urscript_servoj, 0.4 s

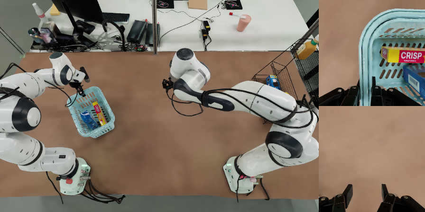R joints 25 -3 23 -113 1 117 65, 377 -97 339, 6 8 -100, -29 -95 -9, 56. L joints 1 1 -3 -134 -5 129 62, 473 507 157, -12 -7 -99, -85 -50 13, 19. Camera -157 -12 1258, 44 -1 -90, -1 -100 0
servoj([0.4284, -0.0603, 0.4050, -1.9736, 0.0156, 2.0343, 1.1283]) # right
rq_move(96) # right
servoj([0.0188, 0.0241, -0.0455, -2.3424, -0.0803, 2.2560, 1.0766]) # left
rq_move(202) # left

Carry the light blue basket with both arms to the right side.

servoj([0.4463, -0.0254, 0.4333, -1.9469, -0.0005, 2.0424, 1.1966]) # right
servoj([0.0050, -0.0366, -0.0536, -2.3952, -0.0626, 2.2898, 1.0298]) # left
rq_move(255) # left
